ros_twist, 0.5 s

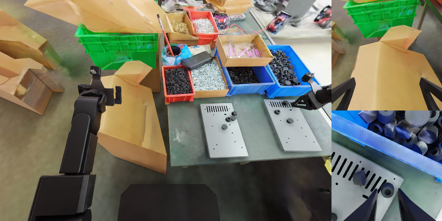R 585 -566 34, 30 15 -94, 47 -88 0, 32. L 599 268 107, 83 9 -55, 3 -99 -12, 99. Base. Camera 218 26 577, 52 0 -86, 0 -100 1

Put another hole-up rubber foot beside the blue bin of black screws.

right_twist: {linear: {x: 0.004, y: 0.001, z: 0.018}, angular: {x: 0.01, y: 0.00, z: 0.00}}
right_gripper: {position: 0.033}
left_twist: {linear: {x: 0.006, y: 0.001, z: 0.009}, angular: {x: 0.00, y: -0.05, z: 0.00}}
left_gripper: {position: 0.099}
cmd_vel: {linear: {x: 0.000, y: 0.000}, angular: {z: 0.000}}
